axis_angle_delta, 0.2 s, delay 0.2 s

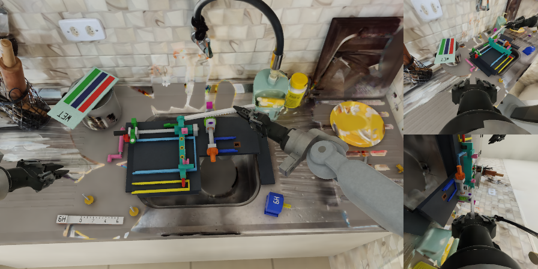R 639 -185 163, 68 71 -19, 0 25 97, 14. L 467 302 163, 48 -39 -79, -63 -77 0, 22. Camera 126 -62 952, 48 -2 -88, -4 -100 0

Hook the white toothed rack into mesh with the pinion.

right position: 0.2 -0.5 -1.5; rotation: 1.00 -0.03 -0.03 4.3; gripper: 0.0
left position: 0.0 0.0 0.0; rotation: 0.52 -0.85 0.07 0.1
